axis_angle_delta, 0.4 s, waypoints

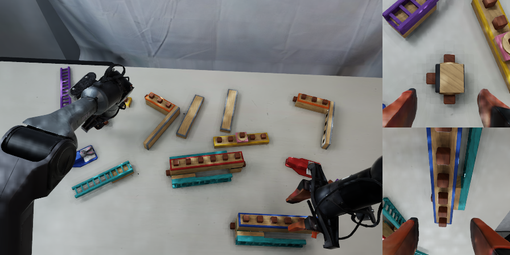R 202 -221 131, -1 49 -87, -100 -1 1, 45. L 490 271 55, 26 41 -87, 86 -51 1, 56. Camera -7 -9 758, 55 3 -83, 5 -100 0

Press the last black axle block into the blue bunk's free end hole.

right rotation: 0.03 0.16 0.99 0.1; gripper: 4.6
left position: 0.0 0.2 -0.2; rotation: 0.79 -0.14 0.60 0.7; gripper: 5.7
